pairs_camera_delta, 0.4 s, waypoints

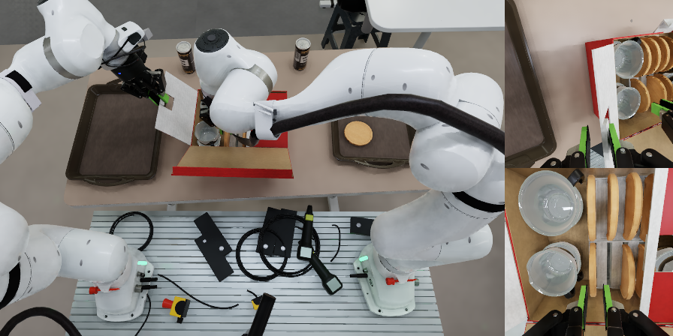R -77 -115 947, 1 42 91, 100 3 -2, 23. L -260 -196 908, 40 45 79, 91 -14 -38, 25. Camera 959, -1 -42 -91

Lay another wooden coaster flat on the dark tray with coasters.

R: position x=-1 y=+11 z=+28 rotation rx=-0.1 ry=+0.5 rz=-0.1 grip=-1 | L: position x=+0 y=+0 z=+0 grip=-1
